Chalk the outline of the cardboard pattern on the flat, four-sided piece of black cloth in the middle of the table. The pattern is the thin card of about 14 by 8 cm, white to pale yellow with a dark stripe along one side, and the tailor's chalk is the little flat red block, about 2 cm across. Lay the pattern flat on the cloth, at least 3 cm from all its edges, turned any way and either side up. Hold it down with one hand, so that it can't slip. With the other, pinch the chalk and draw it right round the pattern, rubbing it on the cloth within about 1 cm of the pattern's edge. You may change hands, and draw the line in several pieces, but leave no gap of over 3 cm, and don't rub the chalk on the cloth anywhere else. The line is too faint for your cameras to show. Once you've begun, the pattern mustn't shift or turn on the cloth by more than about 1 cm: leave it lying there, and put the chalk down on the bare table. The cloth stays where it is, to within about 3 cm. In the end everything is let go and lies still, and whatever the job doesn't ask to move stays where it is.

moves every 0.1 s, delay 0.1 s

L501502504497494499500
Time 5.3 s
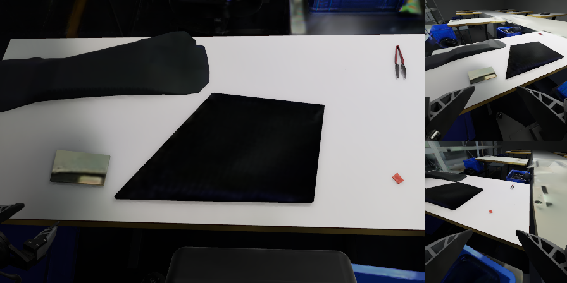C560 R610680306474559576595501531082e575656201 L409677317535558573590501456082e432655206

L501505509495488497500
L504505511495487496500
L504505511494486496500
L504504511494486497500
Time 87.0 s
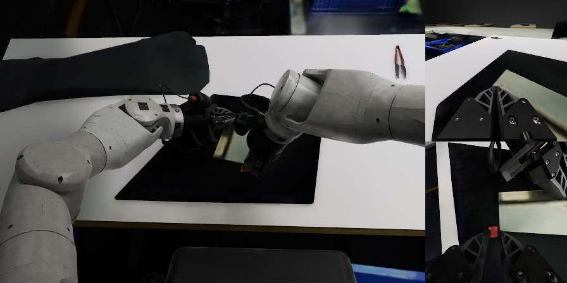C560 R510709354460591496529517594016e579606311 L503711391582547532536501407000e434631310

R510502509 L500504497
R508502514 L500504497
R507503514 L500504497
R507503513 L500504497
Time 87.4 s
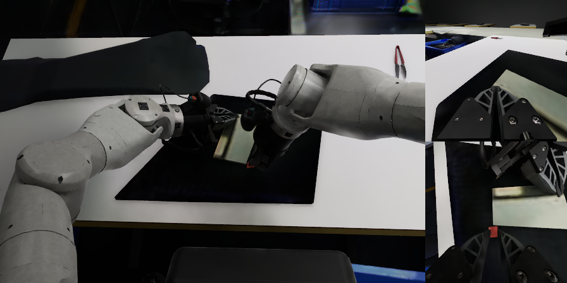C560 R512709358460591495529518594016e579606311 L503711391582547532536501407000e434631310

R507502513 L500504497
R508502514 L500504497
R508503514 L500504497
R507503514 L500504497
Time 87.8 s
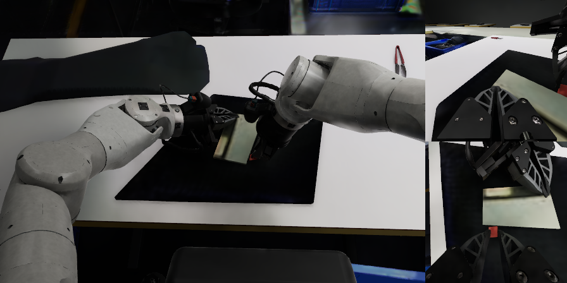C560 R514709363460591495529518594016e576608312 L503711391582547532536501407000e434631310

R507503513 L500504497
R508502513 L500504497
R508502514 L500504497
R508503514 L500504497
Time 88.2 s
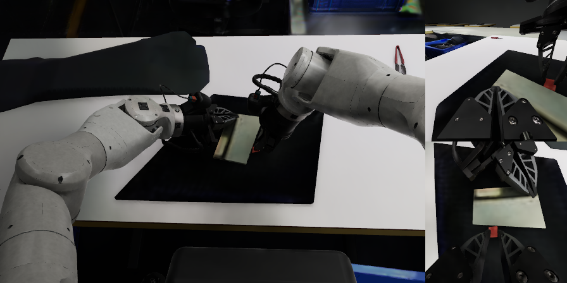C560 R516709368460591495529518594016e572609313 L503711391582547532536501407000e434631310

R507503514 L500504497
R506497508 L500504497
R504491503 L500504497
R502486501 L500504497
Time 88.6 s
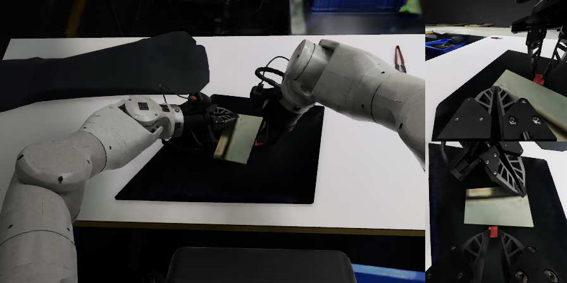C560 R517708371461592495529518594016e570610313 L503711391582547532536501407000e434631310

R500490502 L500498499
R500495502 L500493501
R499498501 L500489503
R499498501 L499491498501499499500
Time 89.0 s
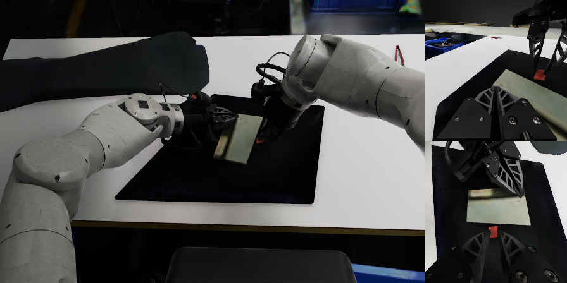C560 R518706371461592495529517594016e571608313 L503709392582548531536500407000e432630309

R499498502 L498495490501498499500
R500498502 L500498489
R499498501 L502495490500500500500
L499496489500499500500
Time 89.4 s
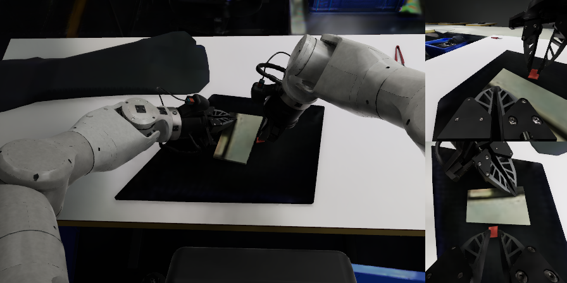C560 R518706372461592495529517594016e571608313 L502709388581548534538500408000e427627308

L499497490
R495500501503500498490 L501497490500499500500
R489500502507500497490 L500496491
R485499500507499498490 L500496490
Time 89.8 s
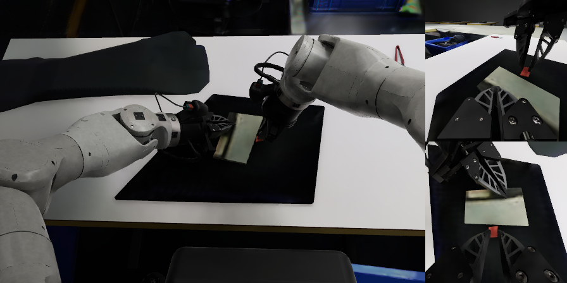C560 R516706373463593500530511595016e571607313 L500709384580549535540500408000e422625307

R486499500506499498490 L500496490500499499500
R486499501507500497490 L498496490
R485499500507500497490 L499497490500499500500
R484499498507499497490 L500497491
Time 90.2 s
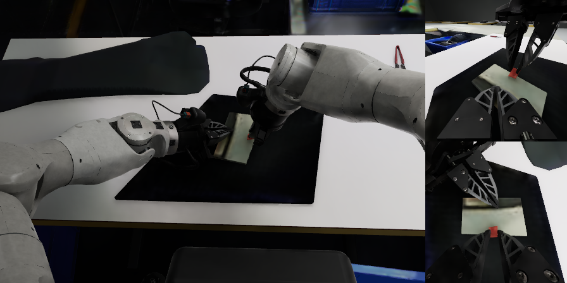C560 R511706374467594510531500595016e571605313 L499709379579549536542500409000e418623305

R484500499507499497490 L500496490500499500500
R484500499506499498490 L499497490
R485500499507499497490 L500496490500499500500
R485500499507500497490 L499496490500498500500
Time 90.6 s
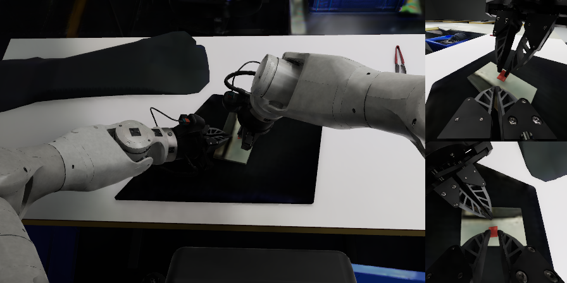C560 R506705375472594521530488595016e570605314 L498709375578550537543500410000e415622303

R484500498506499498490 L499496490
R486501499506499498490 L500497491
R487502499506499497490 L500497492501499499500
R487502497505499497490 L500496493
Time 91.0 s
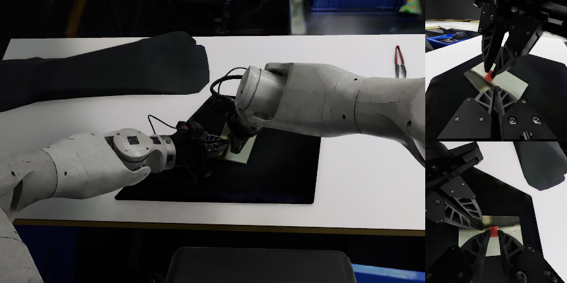C560 R501705376476592530529478593016e568605314 L497709371577550539545500411000e412621302

R489501497504500498490 L500496493500499500500
R490501498504500499490 L500496494
R490501499504499499490 L500496495
R491501498503499498490 L500497495500499499500
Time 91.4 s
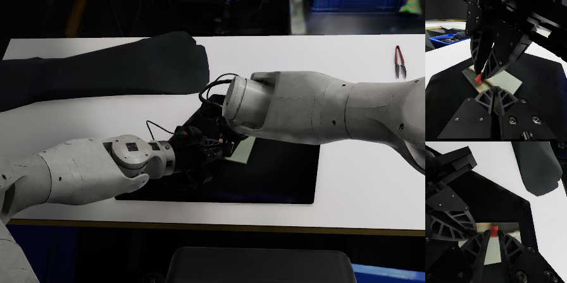C560 R497705376478591536529471591016e566607314 L497709368577551539546500411000e410620300

R492501498503500498490 L500497496
R492501498503500499490 L500497496
R492502498502499499490 L500497497501499500500
R495502498 L501497498
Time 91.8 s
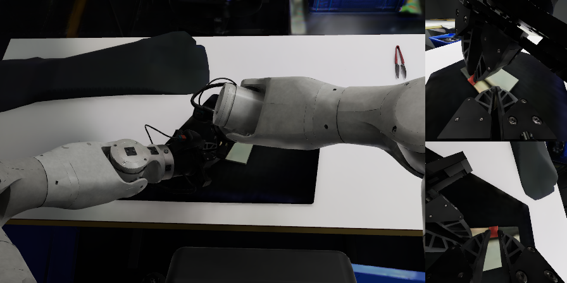C560 R495705376480590540528467590016e564607314 L496709367576551541547500412000e409620299

R498503499 L501498499
R500504500 L499499501
R499505500 L499500502
R499505499 L499501501
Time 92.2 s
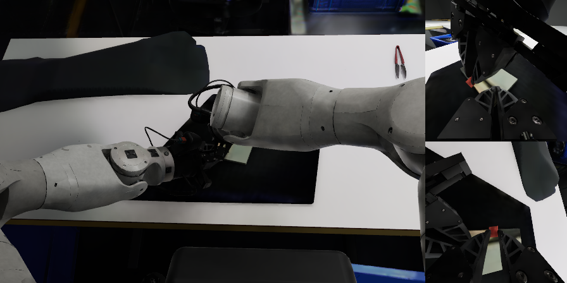C560 R494706376480590540528466590016e563608314 L496709366576551541547500412000e409620299

R500505499 L500501501
R500505500 L501501500
R500506500 L501501500
R500506499 L500502500
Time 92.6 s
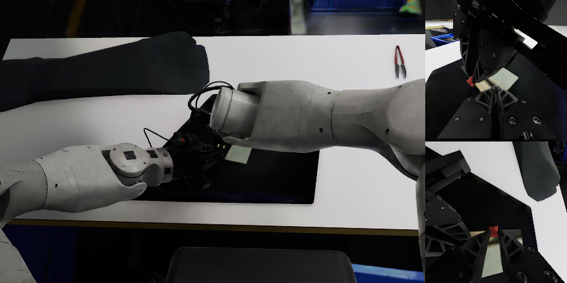C560 R494707376480589540528466590016e563609314 L496710366576550541548500412000e409620299

R500506498e496498501 L500502500
R500505499e496498501 L500503500
R501504500 L499504499
R501504500 L499504499
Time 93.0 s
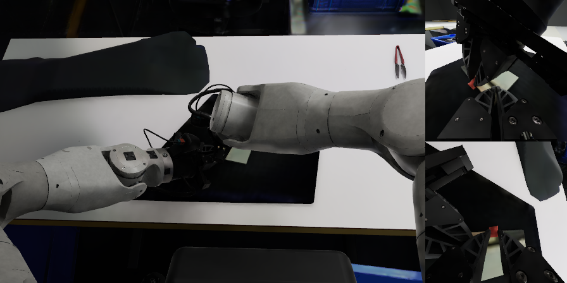C560 R494709376480590540528467590016e562609315 L496711366576549541547500412000e409621299

R500504499 L499504499
R500502499 L499504499
R500502499 L499504498
R500502499 L499504498
R500502499 L499504498
R500502499 L499503498
R500502499 L499503498
R501502499 L499504498
R501502499 L499504498
R501501499 L499503498
R501501499 L499503498
R501501499 L499504498
R501501499 L499504498
R503502503 L499503498
R505502507 L499503498
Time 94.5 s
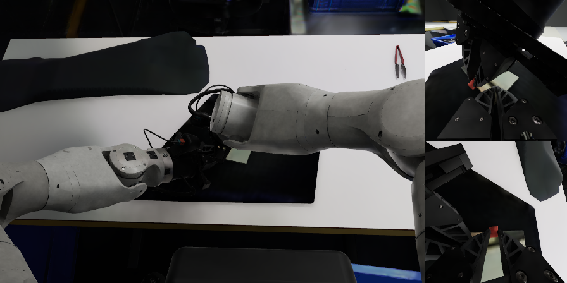C560 R494709376479589540527466590016e561609315 L496711367577549541547501412000e410621299

R506501511 L499504498
R507501513 L499504498
R507501514 L499503498
R507501514 L499503498
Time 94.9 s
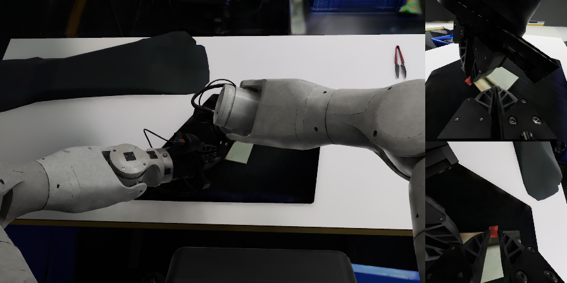C560 R495709381479590539527467590016e560609315 L496711367577549541547501412000e410621299

R506501514 L499504498
R506500514 L499504498
R506500514 L499503498
R507500515 L499503498
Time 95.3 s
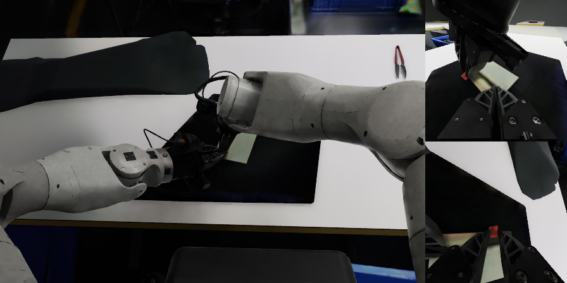C560 R497709386479590539527467590016e558610315 L496711367577549541547501412000e410621299

R506500514 L499504498
R506500514 L499504498
R506500514 L499503498
R506500515 L499503498
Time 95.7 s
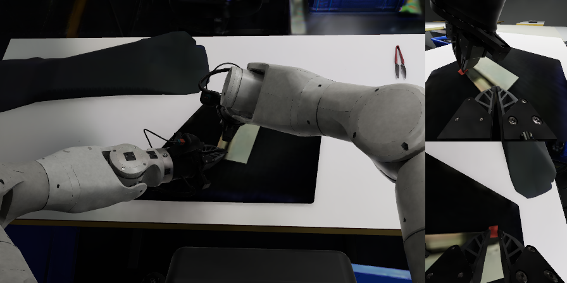C560 R499709391479590539527467590016e555611314 L496711367577549541547501412000e410621299

R506500514 L499504498
R505500514 L499504498
R510500508 L499504498
R514500501 L499503498
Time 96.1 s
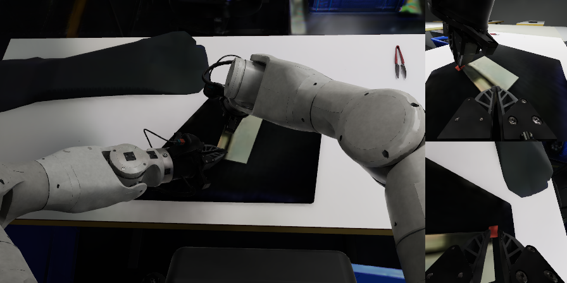C560 R501710395479590539527467590016e553612314 L496711367577549541547501412000e410621299

R518500498 L499503498
R517500497 L499504498
R516500497 L499504498
R516500497 L499503498
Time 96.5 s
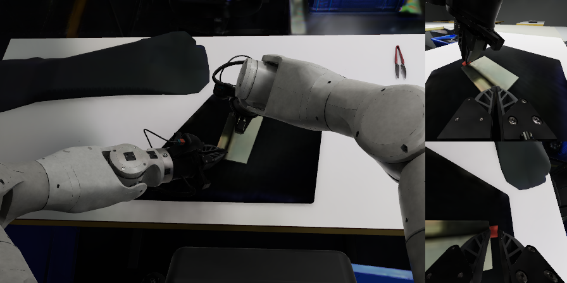C560 R507710394479589540527466590016e558611314 L496711367577549541547501412000e410621299

R517500497 L499503498
R517500498 L499504498
R517501498 L499504498
R517501497 L499503498
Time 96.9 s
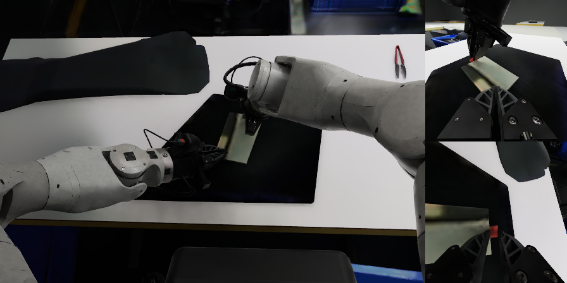C560 R512710393479589540527466590016e564609314 L496711367577549541547501412000e410621299

R518500497 L499503498
R517500497 L499504498
R517500497 L499504498
R517501497 L499504498
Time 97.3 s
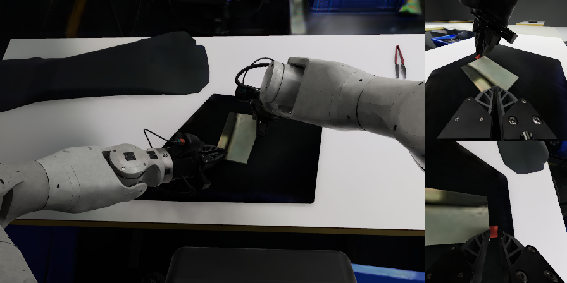C560 R518710392479589540527466590016e569608314 L496711367577549541547501412000e410621299

R517501497 L499504498
R517500497 L499503498
R510500492 L499503498
R502500488 L499504498
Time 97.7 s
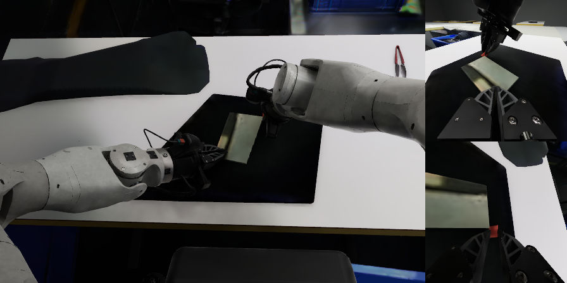C560 R524710390480589540528466590016e573606313 L496711367577549541547501412000e410621299

R498501490 L499504498
R496501489 L499504498
R494501486 L498503498
R494501488 L498503498
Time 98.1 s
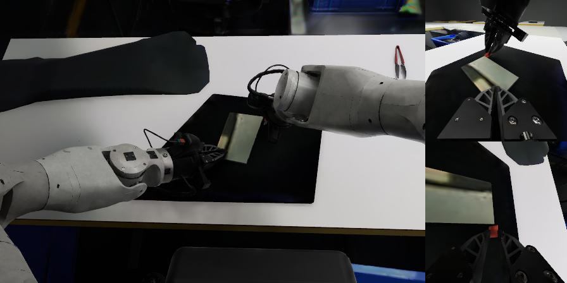C560 R523710387481589541527465590016e575605312 L496711367577549541547501412000e410621299

R494501487 L499504498
R494501485 L499504498
R494501488 L499503498
R494501488 L498503498
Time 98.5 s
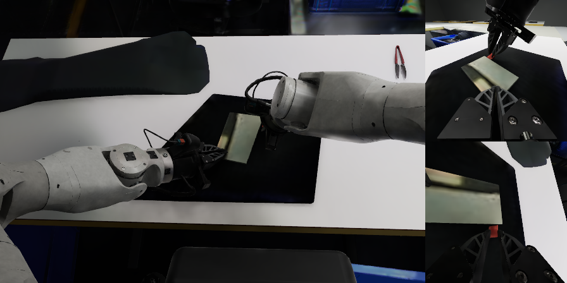C560 R522710383480589541527465590016e577604312 L496711367577549541547501412000e410621299

R494500485 L498504498
R495501487 L499504498
R494501488 L499503498
R494500485 L499503498
